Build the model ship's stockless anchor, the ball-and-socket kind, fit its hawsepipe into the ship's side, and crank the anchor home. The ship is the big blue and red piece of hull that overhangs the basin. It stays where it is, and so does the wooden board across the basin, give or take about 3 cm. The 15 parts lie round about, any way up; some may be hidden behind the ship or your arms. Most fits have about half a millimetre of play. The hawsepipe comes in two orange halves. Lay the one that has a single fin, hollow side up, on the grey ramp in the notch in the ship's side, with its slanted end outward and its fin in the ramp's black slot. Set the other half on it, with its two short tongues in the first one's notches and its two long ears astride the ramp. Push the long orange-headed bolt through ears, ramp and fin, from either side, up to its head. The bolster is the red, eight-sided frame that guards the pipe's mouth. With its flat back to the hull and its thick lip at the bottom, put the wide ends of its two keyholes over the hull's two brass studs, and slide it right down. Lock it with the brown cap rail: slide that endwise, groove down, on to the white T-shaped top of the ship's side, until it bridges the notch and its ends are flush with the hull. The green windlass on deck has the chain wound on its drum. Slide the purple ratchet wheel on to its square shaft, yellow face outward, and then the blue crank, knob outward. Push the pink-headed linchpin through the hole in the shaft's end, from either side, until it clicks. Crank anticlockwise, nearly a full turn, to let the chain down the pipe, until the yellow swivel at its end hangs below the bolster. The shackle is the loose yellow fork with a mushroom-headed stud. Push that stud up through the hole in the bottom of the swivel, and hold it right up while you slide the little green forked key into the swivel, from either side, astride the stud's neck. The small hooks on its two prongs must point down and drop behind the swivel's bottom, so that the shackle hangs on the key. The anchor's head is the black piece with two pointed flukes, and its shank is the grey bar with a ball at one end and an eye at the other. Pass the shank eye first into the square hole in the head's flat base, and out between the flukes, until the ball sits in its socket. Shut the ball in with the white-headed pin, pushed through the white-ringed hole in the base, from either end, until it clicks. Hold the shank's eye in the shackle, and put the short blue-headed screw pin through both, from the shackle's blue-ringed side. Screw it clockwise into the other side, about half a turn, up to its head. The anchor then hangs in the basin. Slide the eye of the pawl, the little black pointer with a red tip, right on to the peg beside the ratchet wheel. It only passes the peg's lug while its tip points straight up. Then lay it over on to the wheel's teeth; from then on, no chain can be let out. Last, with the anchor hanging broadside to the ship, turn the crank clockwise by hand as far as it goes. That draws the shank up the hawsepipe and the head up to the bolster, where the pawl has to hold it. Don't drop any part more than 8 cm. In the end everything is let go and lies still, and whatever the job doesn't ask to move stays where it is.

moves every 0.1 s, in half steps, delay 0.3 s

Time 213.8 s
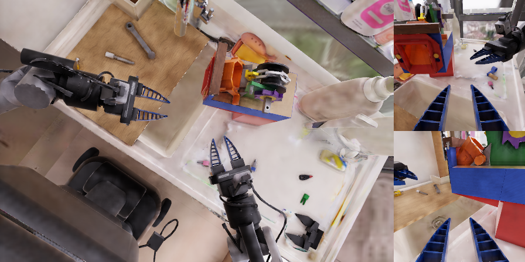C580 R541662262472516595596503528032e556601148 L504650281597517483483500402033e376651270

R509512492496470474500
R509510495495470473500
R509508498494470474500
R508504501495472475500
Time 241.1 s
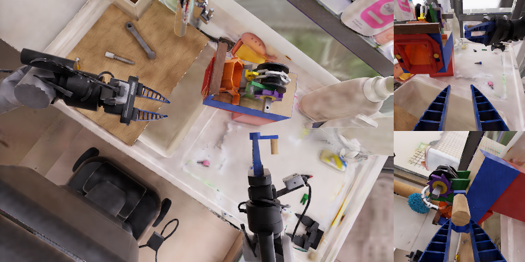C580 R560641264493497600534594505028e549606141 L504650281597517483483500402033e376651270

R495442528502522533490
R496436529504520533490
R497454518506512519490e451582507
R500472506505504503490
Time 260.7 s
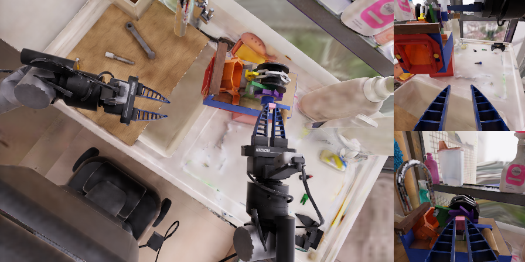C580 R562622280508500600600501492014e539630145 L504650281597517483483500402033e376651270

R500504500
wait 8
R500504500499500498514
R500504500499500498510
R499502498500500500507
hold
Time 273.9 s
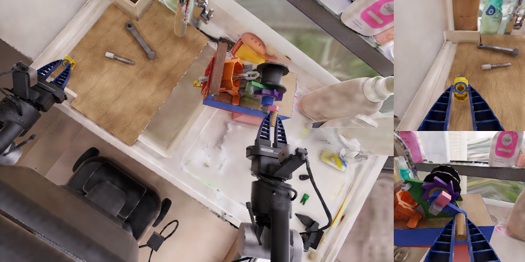C580 R570635276517522596598503482017e543623143 L431673317543533584589498455024e361632208

R507492499
R507490499
R506490498
R504492499
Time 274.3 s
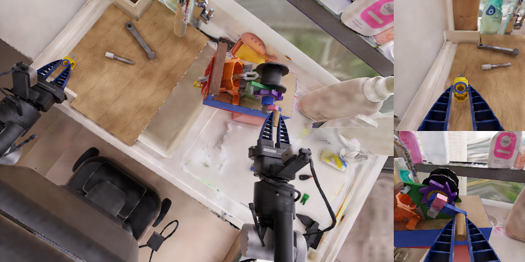C580 R571634276517522596598503482017e544621143 L431673317543533584589498455024e360632209

R503496500
R503496500
R503496500
R503496500
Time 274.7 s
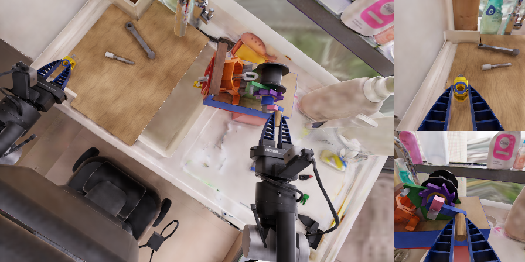C580 R572633276517522596598503482017e545620143 L431673317543533584589498455024e360632209

R503496500
R503496500
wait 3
L522498510493506485490
L542496519485514473490
L549492521483516470490
L548494517479514473490
L545496509475510474490
L538496504472508476490
L536496499471506478490
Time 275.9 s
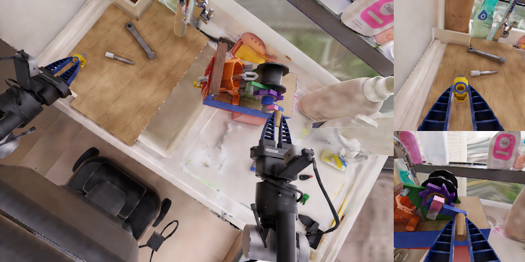C580 R572633276517522596598503482017e545620143 L439673320556534576583476450024e353633223

L533496496471504478490
L532496491468502478490
L529498491468500480490
L528496489466500482490
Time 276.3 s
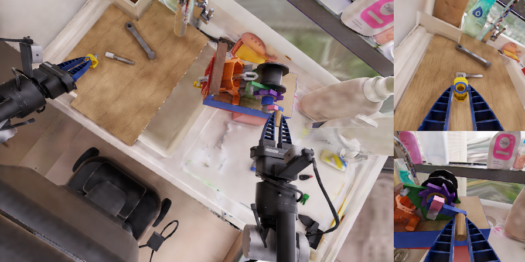C580 R572633276517522596598503482017e545620143 L447673320566538565574451454024e348631237

L526496488466498482490
L525494486467498483490e502500527
L525496484467496483490
L524494485466494485490
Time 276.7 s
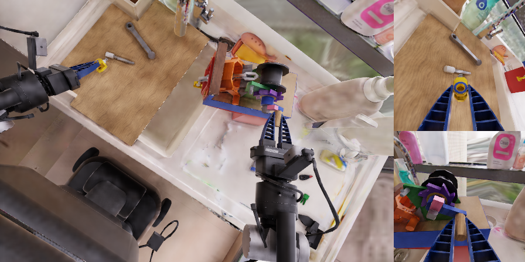C580 R572633276517522596598503482017e545620143 L452673317571544555566431470024e347629247

L523496483463494484490
L523494483466494485490
L520496483467494486490
L520496483466494487490
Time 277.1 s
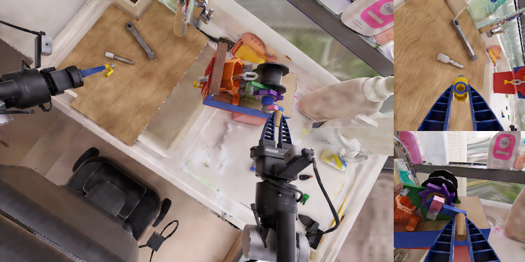C580 R572633276517522596598503482017e545620143 L457673314575548546557419492024e347629252

L520496483464492489490
L520496483464490489490
L520496483466490487490
L521494482466490487490
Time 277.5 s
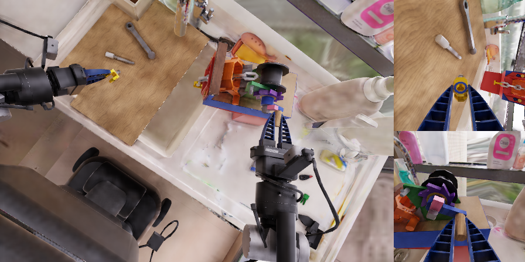C580 R572633276517522596598503482017e545620143 L461673310578552536549415517024e348629256

L520496483464490489490
L520494483462490490490
L518496484462488490490
L518494484465488490490e520528493
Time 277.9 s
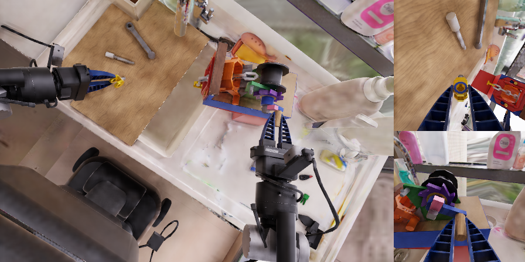C580 R572633276517522596598503482017e545620143 L465673306579554529541418540024e349631258

L517494483464488491490e521530490
L513494491479492494490
L512494495483492496490
L511496491478490495490
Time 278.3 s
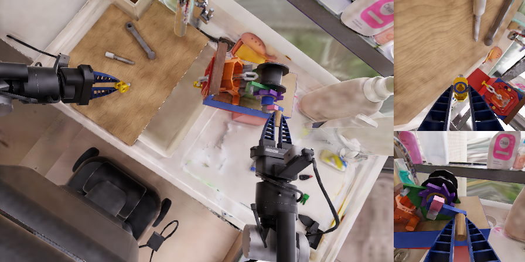C580 R572633276517522596598503482017e545620143 L468673302581556519531432567024e353635259

L512494490479492494490
L508496494489496496490
L507498496487496498490
L509498492482492497490
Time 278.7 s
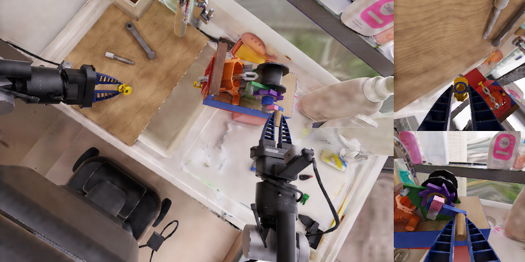C580 R572633276517522596598503482017e545620143 L471672300581556516524443578024e355639259

L511496491482492497490
L511494491483492496490
L509494495490496495490
L503496497
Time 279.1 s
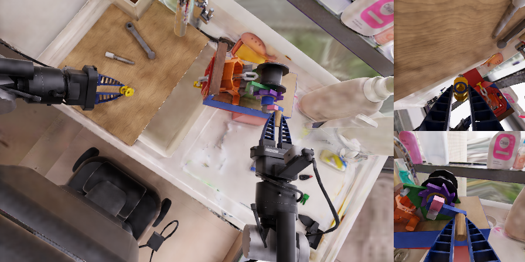C580 R572633276517522596598503482017e545620143 L472672298581557513520452585024e357640259

hold
hold
hold
L508498494483492499490
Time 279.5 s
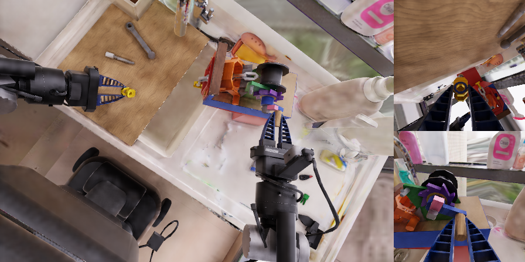C580 R572633276517522596598503482017e545620143 L473672297582556512517456588024e358642259

L515496487469486498490
L520492486466486494490
L520492483466484494490
L517494486466482497490
L520492486466484497490
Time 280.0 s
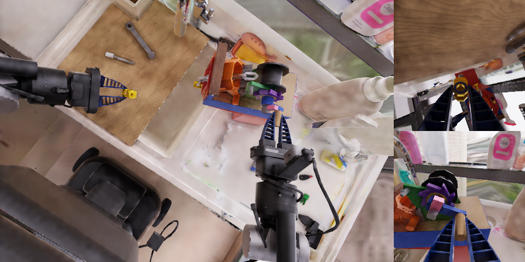C580 R572633276517522596598503482017e545620143 L475671296582556509510470595024e360644258

L520492486466482497490
L518494487466482497490
L518494487466482497490
L518494490467480499490
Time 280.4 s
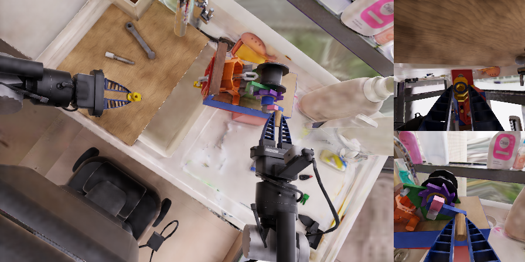C580 R572633276517522596598503482017e545620143 L478671293582557506497495600024e365648258

L516494491467478499490
L517492489469480498490e534524479
L515492490469480498490
L513492494468478496490
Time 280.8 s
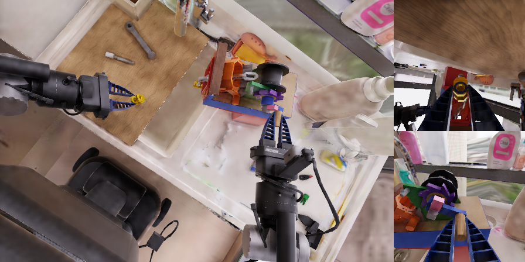C580 R572633276517522596598503482017e545620143 L480670291582557504484517597024e370652256

L512492495469478495490
L509494495469476495490
L506498495469476495490
L503498495469478495490
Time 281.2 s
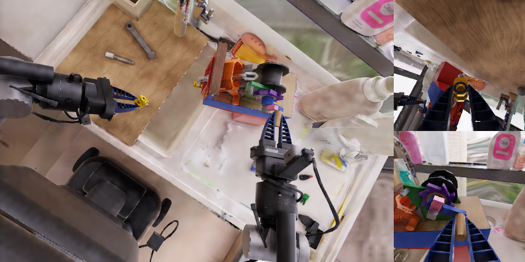C580 R572633276517522596598503482017e545620143 L483669289582557503469540586024e376656252

L502498496468478493490
L500498497468478490490e493498477
L499500496468480488490e481492477
L495506494468482488490
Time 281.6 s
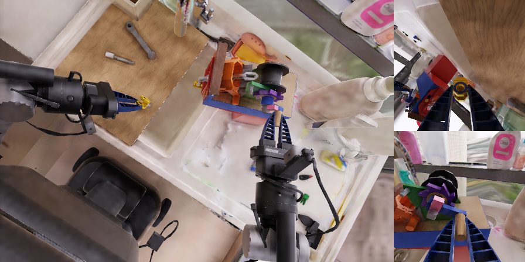C580 R572633276517522596598503482017e545620143 L485668288584554504457562566024e380658246

L492506497467482486490
L490502498466482485490
L489502499466482482490e469482476
L486504499468484480490e460478481
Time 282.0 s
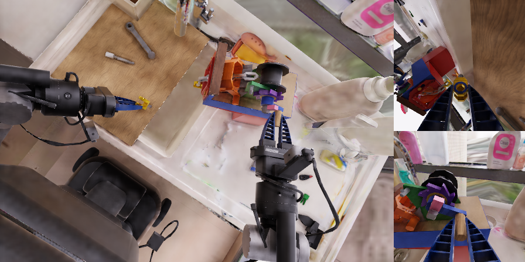C580 R572633276517522596598503482017e545620143 L484668287588547504456578543024e379657240

L482510494470490483490
L485506497473492484490
L486502502480492486490
L488502502482494489490e478486495
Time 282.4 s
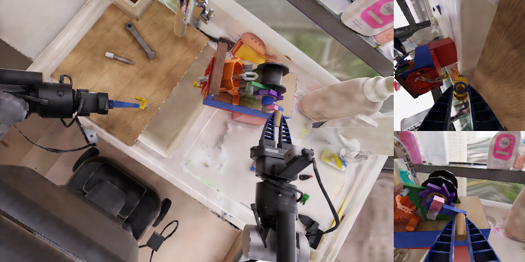C580 R572633276517522596598503482017e545620143 L483668287593537505463590521024e375655235

L487502500481494487490e474486501
L486504496481496487490
L490504498485496492490
L496502501493498495490
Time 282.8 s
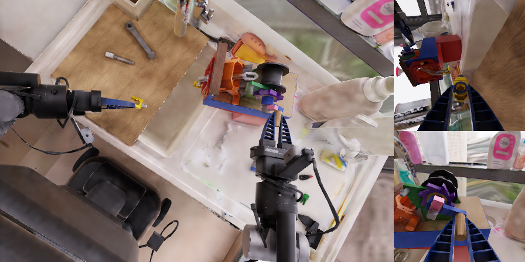C580 R572633276517522596598503482017e545620143 L480668287596527505472596505024e372653232

Le494498505
Le494496505
hold
hold
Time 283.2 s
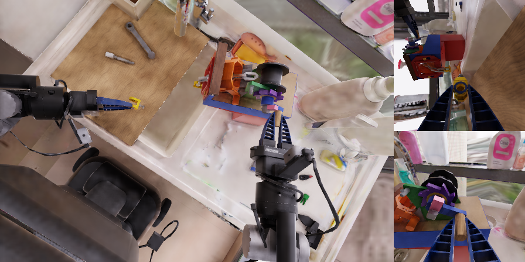C580 R572633276517522596598503482017e545620143 L478668287598521505479598495024e370651231

hold
R500500500
R497504500
R498504501500500500514
R500502500500500500514
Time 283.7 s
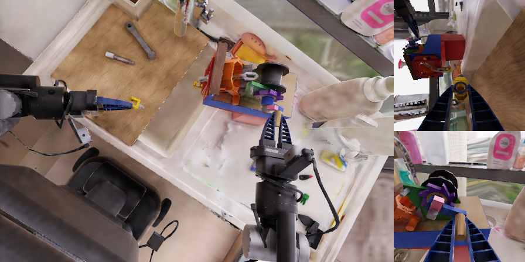C580 R572633276517522596598503481017e545621143 L478668287598521505479598495024e370651231

R499504498500500500511
R494506500
R494508500
R493508501
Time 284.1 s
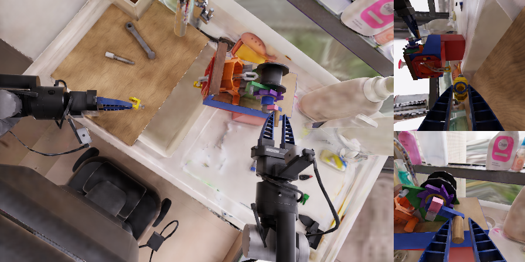C580 R572632276518521596598502481028e544621143 L478668287598521504479598495024e369651231

R493508501
R493508501
R492508499
R493508498
R494506500
R494504500
R496504501
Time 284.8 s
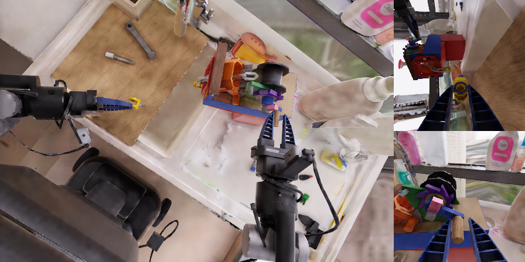C580 R572633276518521596598502481029e544621142 L478669287598521504479598495024e369651231

R496504501
R497504500
R496506498
R496506498
R496504498
R496504501
R496504501
R496504501
R496506498
R488482476
R482458455
R467484449493496498512
R457526453487490498512
R455542457486490496507
R451548473483486496500
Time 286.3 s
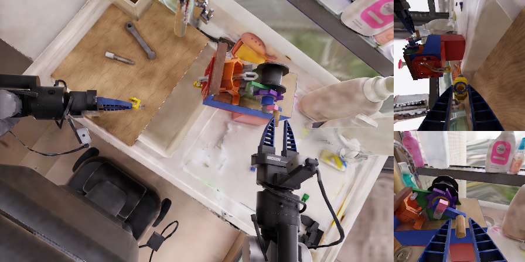C580 R570628271518521596598502481031e543616138 L478669287598521504479598495024e369651231

R441550490482482497500
R442552497480480496500
R437544504480478496500
R431538512480476496500
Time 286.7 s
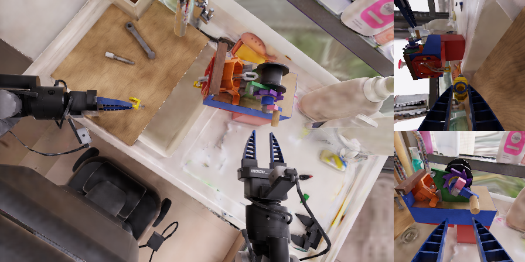C580 R562634265512529595599498488040e541607131 L478669287598521504479598495024e369651231

R438528513485478495500
R438522516485478495500
R430520520484474493500
R439512521486476493500
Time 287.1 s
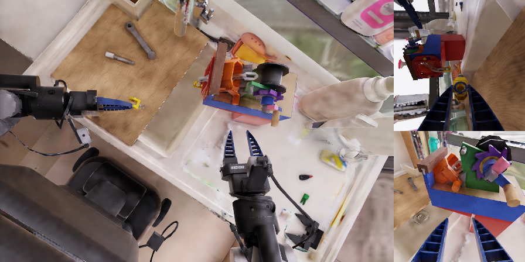C580 R549643266498542591600494506040e547599136 L478669287598521504479598495024e369651231

R440508522486478493500
R434506525486476493500
R437502525489476493500
R438498526489476493500
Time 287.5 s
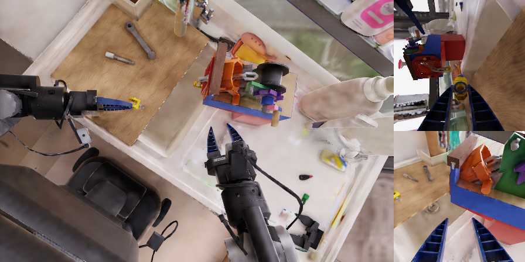C580 R538647269487551585597491520040e554596144 L478669287598521504479598495024e369651231

R434498530488476492500
R435494532491478492500
R431494527489478493500
R427498525488476492500
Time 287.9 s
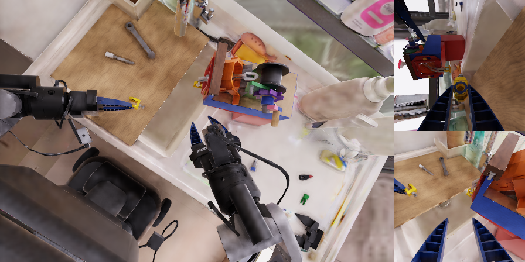C580 R526649273477560576593489536040e560598156 L478669287598521504479598495024e369651231

R427496525489476493500
R427504520486474493500
R428512517485474492500
R439510512488478492500
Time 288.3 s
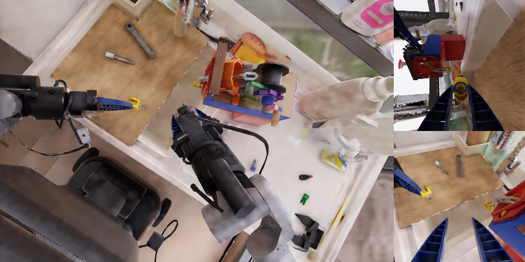C580 R511648279469569565584488553040e563606176 L478669287598521504479598495024e369651231

R444516508485476492500
R444526508479472491500
R448530510477468491500
R459528511477468491500
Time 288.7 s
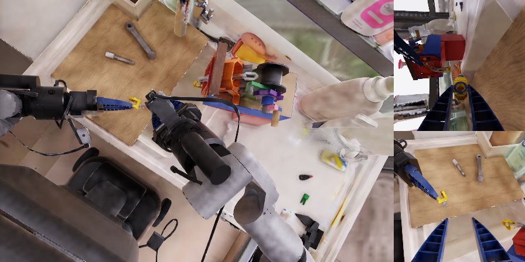C580 R498651282463577552573489567040e562609195 L478669287598521504479598495024e369651231

R478516508485484495500
R482514510485484495500
R482520507481476493500
R484514509486482496500
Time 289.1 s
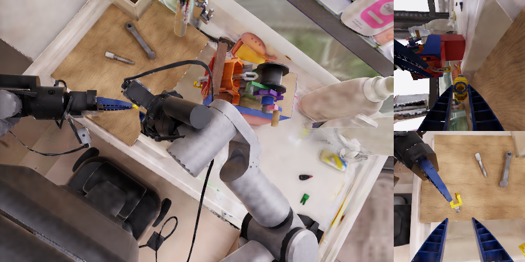C580 R490656284460586532557496582040e556608212 L478669287598521504479598495024e369651231

R489512509488484495500
R492512506486480493500
R491510508486482493500
R494508505490490495500
